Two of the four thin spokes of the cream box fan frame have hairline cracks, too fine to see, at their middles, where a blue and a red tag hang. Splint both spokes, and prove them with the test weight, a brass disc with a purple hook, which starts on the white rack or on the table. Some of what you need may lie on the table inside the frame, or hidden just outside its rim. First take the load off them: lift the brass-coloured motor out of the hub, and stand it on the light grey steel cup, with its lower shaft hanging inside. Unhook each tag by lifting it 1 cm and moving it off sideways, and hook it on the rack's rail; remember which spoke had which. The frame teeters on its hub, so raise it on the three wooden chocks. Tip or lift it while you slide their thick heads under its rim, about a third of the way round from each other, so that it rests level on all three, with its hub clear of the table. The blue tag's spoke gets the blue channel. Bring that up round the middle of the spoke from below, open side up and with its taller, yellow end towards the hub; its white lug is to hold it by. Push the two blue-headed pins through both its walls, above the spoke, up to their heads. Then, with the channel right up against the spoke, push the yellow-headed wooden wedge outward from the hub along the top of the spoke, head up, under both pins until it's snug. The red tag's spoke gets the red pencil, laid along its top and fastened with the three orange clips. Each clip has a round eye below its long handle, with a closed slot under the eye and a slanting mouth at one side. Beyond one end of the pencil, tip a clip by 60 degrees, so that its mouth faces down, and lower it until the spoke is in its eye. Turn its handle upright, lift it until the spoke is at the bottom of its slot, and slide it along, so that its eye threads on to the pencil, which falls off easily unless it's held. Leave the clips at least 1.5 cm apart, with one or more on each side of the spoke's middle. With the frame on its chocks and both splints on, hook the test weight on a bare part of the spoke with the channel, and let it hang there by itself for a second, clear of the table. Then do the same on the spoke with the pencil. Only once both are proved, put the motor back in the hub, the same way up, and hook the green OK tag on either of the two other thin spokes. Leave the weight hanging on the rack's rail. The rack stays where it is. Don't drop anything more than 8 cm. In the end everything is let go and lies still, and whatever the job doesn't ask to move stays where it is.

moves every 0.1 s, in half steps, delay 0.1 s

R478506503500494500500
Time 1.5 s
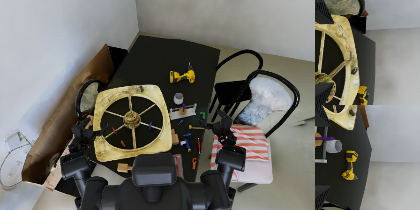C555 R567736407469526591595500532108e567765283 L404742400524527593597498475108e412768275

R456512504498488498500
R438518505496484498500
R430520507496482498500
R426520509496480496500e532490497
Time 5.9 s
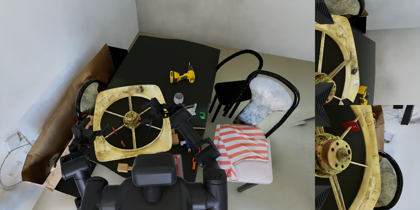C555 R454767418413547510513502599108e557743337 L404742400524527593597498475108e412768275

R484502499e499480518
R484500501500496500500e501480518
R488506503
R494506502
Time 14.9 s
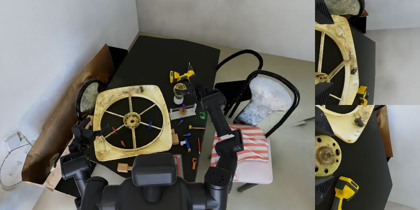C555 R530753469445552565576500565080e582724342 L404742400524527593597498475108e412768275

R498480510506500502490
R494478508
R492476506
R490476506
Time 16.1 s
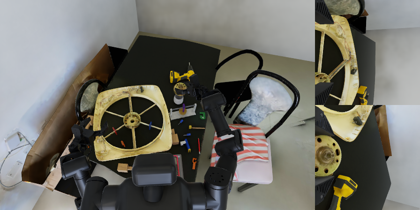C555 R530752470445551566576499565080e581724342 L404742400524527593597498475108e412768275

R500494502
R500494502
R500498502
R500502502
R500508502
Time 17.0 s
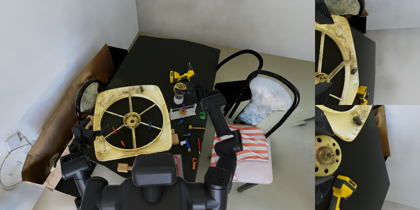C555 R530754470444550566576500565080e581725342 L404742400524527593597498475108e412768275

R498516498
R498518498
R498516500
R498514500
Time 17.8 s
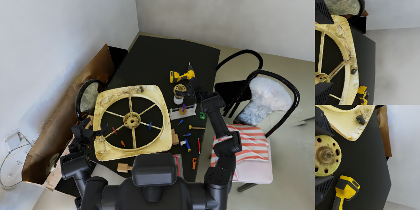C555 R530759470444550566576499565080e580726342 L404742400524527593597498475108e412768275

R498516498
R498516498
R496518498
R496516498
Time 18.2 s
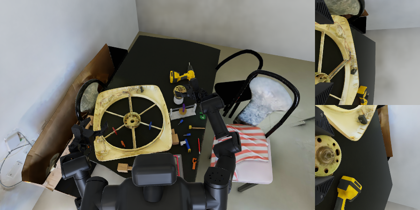C555 R530761470444550566576499565080e580727341 L404742400524527593597498475108e412768275

R498516498
R498516498
R498518498
R498516498
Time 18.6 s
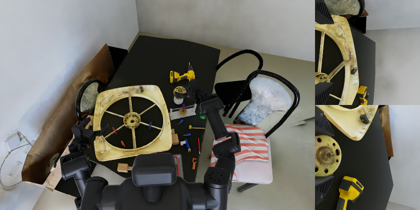C555 R530764470443550566576499565080e579728341 L404742400524527593597498475108e412768275

R498516498
R498516498
R496516498
R498516496
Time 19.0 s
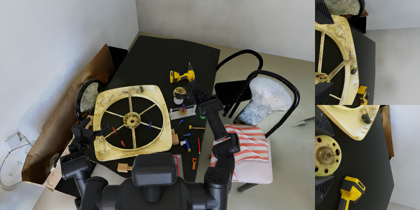C555 R530766470443549566576499565080e579729341 L404742400524527593597498475108e412768275

R500520494
R500522494
R502528492
R502532490
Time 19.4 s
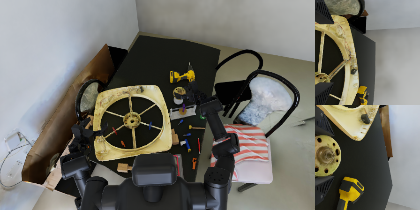C555 R529766471443548567575498566079e578729341 L404742400524527593597498475108e412768275

R505534488496500498460
R504534490496500498460
R504534490494500498460
R504534490494500498490
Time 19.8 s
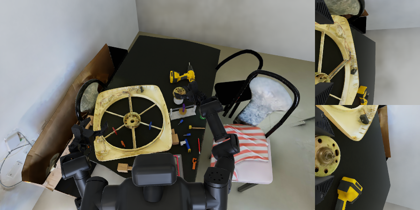C555 R529766471442546567575498566079e578730340 L404742400524527593597498475108e412768275

R500500500500500500490
hold
R500508498
R500508498
R500506498498500500522
R500506498498500500522
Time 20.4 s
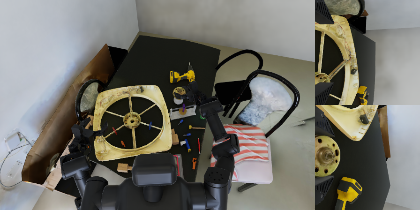C555 R529766471442546567575498566079e578730340 L404742400524527593597498475108e412768275

R502508498498500500520
R502520492496500498510
R509520484
R515516479
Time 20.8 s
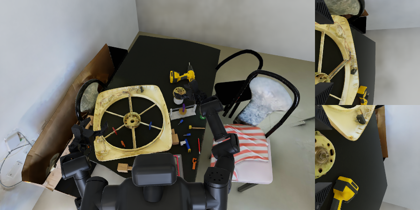C555 R528762471441544568574497567100e580729340 L404742400524527593597498475108e412768275

R529512469
R532508465
R529508467
R519516479
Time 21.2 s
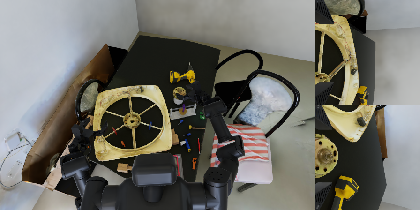C555 R532759467441544568575497567100e584730337 L404742400524527593597498475108e412768275

R517518481
R517518479
R519518481
R517520483
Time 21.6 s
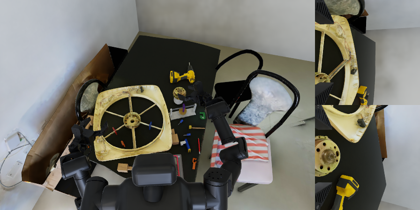C555 R535757464441544568575497567100e588730334 L404742400524527593597498475108e412768275

R515520483
R515520483
R515520483
R515522485
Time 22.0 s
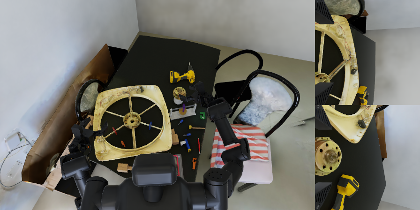C555 R536756462441544568575497567100e590730333 L404742400524527593597498475108e412768275

R511524488
R506524492
R506526492
R506524494
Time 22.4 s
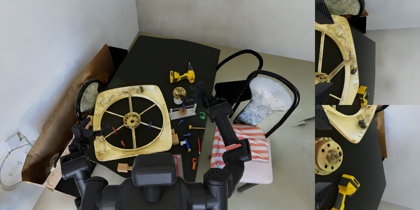C555 R537756462441544568575497566100e591730332 L404742400524527593597498475108e412768275

R506524494
R504524492
R504526492
R506526494
R506526494
R506526492
R504524492
R504524494
R506524494
R506526492
R506526492
R506524494
R506524494
R506526492
R506526492
R506526494
R506526494
R506526492
R504524492
R504524492
R504524494
R506524494
R506526492
R499520486496496494460
R491512480497490488460
R477508467497480480460
R470502461499474474460
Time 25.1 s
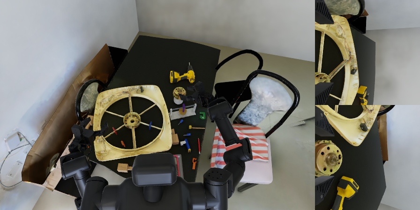C555 R534754459439548564569491572064e592728332 L404742400524527593597498475108e412768275

R468504459499474472462
R468508459499474472472
R468514459501474472485
R470516459501474472494
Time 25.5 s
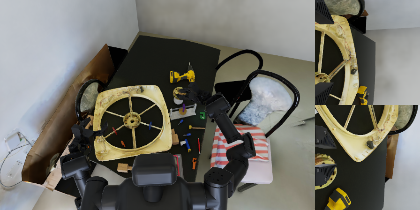C555 R526751451438558553550477583028e594722334 L404742400524527593597498475108e412768275

R468518459499472472500
R470516461499474472500
R470516461501474472500
R470518461501474472500
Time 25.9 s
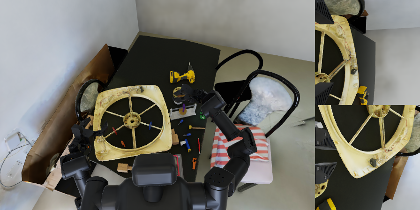C555 R518751443440568542527467591027e594718337 L404742400524527593597498475108e412768275

R470518461501474472500
R468518461501474472500
R466518460501474472500
R466518460499474474500
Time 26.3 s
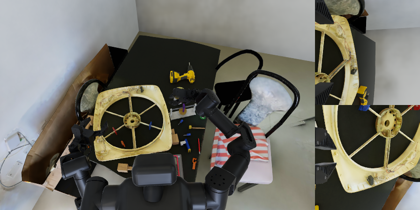C555 R511752436447578534502461592027e592714340 L404742400524527593597498475108e412768275

R468516461499472474500e477492519
R468516463501474472500e477492519
R466518460501474474500
R466516460501474474500
